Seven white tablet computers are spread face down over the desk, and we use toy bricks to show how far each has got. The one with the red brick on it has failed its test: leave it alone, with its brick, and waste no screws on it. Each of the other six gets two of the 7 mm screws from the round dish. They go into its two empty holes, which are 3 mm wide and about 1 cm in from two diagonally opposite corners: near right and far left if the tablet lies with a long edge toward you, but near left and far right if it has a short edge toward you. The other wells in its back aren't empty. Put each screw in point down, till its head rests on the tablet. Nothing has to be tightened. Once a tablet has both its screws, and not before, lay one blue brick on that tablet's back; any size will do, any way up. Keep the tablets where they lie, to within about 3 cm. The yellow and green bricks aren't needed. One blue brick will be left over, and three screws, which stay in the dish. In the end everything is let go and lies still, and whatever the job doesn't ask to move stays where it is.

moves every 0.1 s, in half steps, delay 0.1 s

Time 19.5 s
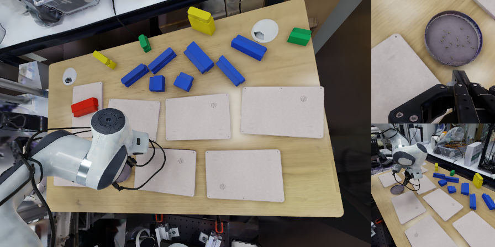C573 R403654239448578465432488572002e447519178

R539506580452514561498
R516508564461512552498
R502506555468508545498
R486498539478506535498
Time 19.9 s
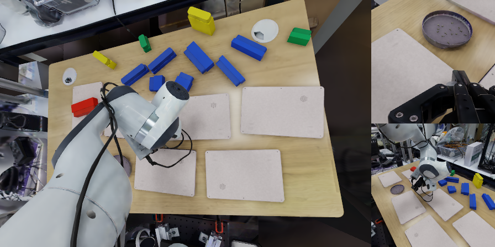C573 R413661248430554454441492580002e459533197

R480488531486504529498
R477478523492502523498
R478470518495502518498
R480464514499502516498
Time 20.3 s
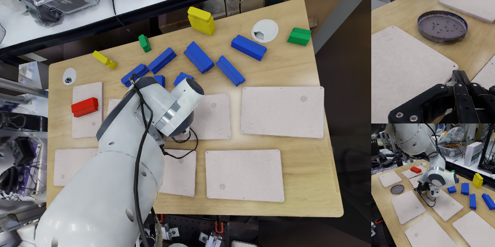C573 R412666250426547452442493581002e462541204

R481462511499502513498
R483458510499502513498
R483456507499502513498
R483454507501502512498
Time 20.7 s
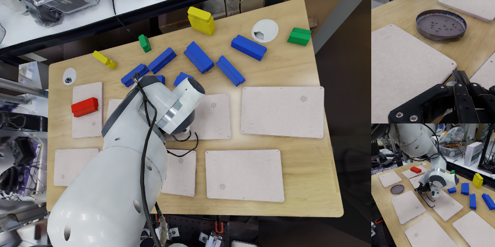C573 R412666250426546451442493581002e463543205

R483454507501502512498
R483454507501502512498
R486460505501502509498
R492470503502502506498
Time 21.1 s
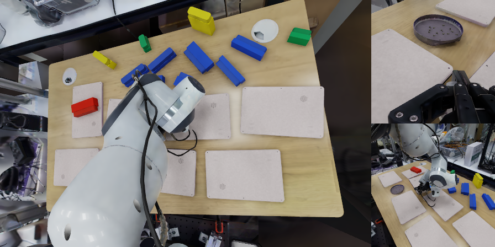C573 R411663251424543451443492582002e463543205

R496478498
R498486497
R498494494
R499500491
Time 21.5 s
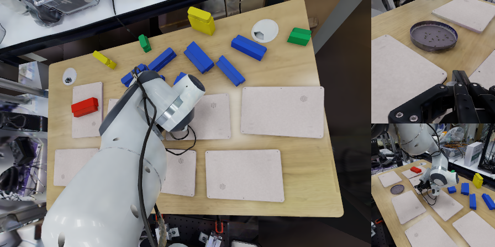C573 R410660252423543452443490582002e463542204

R499504491
R499504496
R500504500
R501504502
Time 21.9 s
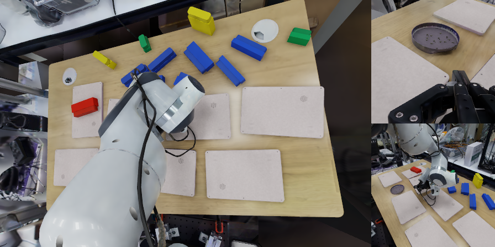C573 R410660250423542452443490582002e463541204

R501504504
R501504504
R500504503
hold
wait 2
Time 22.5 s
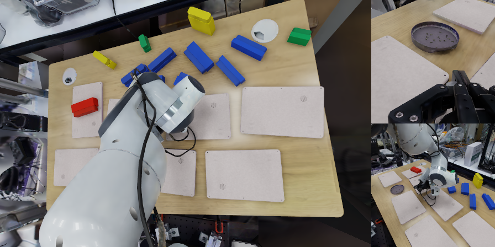C573 R410660251423543452444490582002e463541204

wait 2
R491500491
R483502483
R474504474
R470506468
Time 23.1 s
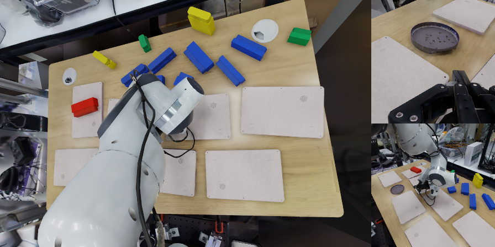C573 R408661249423542453444490582002e462540203

R470510468
R474512470
R478514476
R485514482
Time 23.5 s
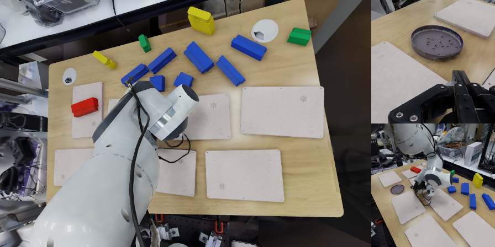C573 R404662245423542452444490582002e461539203

R489514488
R493514493
R496514498
R496514501
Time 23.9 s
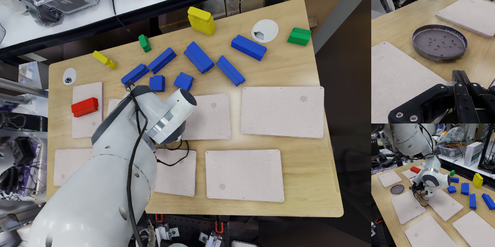C573 R403664243423543453444490582002e461539203

R497514502
R497514502
R497516502
R495516503
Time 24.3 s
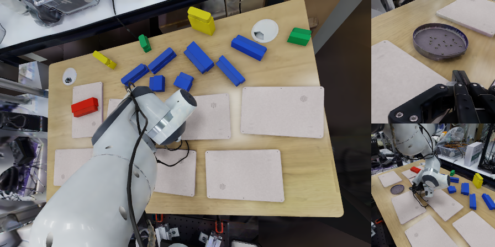C573 R403665243423543453444490582002e461539203

R495516503
R495516503
R495518503
R495518503
R497516502
R498514504
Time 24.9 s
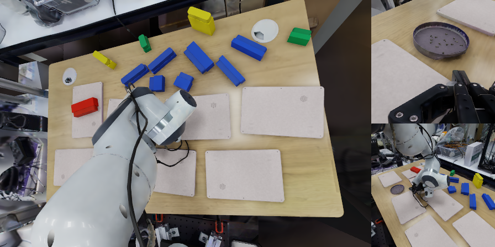C573 R403666242423543453444490582002e461540203

R499514506
R499512506
R500510507
R500506507
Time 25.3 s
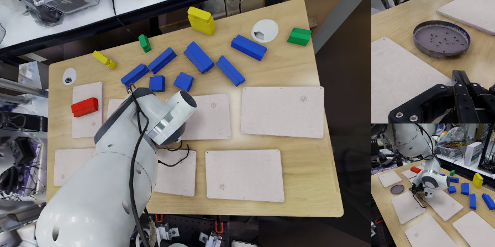C573 R403668243423543452444490582002e461541204

R501504504
hold
hold
hold
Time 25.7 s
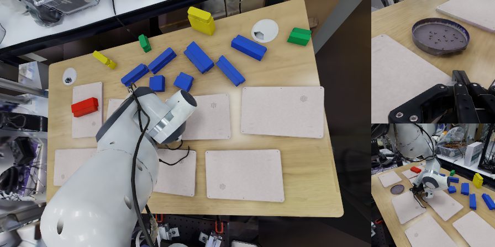C573 R403668243423543452444490582002e460542205

hold
R502500499
hold
R502502499
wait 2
R502502499
R502504499
R502504499
R502506499
R502506499
R502506499
R502506499
